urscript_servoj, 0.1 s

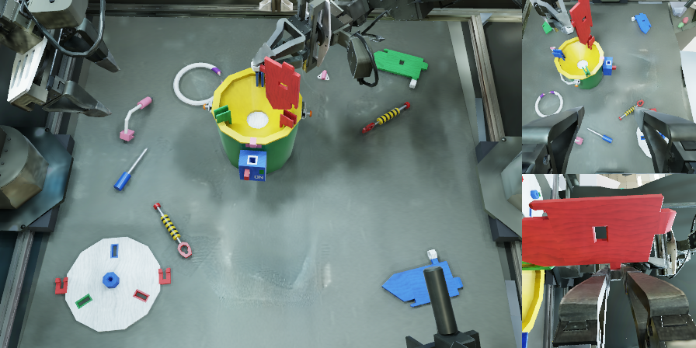R joints -37 18 15 -85 -79 -35, 95 23 248, -67 74 -3, -3 2 100, 10. L joints 1 -46 32 -1 63 0, 4 217 308, 0 -64 -77, -100 0 0, 62. Camera -374 3 836, 44 2 -90, 3 -100 -1
servoj([-0.6425, 0.3207, 0.2681, -1.4811, -1.3773, -0.6185]) # right
rq_move(216) # right
servoj([0.0167, -0.7972, 0.5592, -0.0126, 1.1067, 0.0047]) # left
rq_move(5) # left

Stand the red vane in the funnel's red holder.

servoj([-0.6457, 0.3374, 0.2494, -1.4759, -1.3918, -0.6193]) # right
rq_move(255) # right
rq_move(1) # left
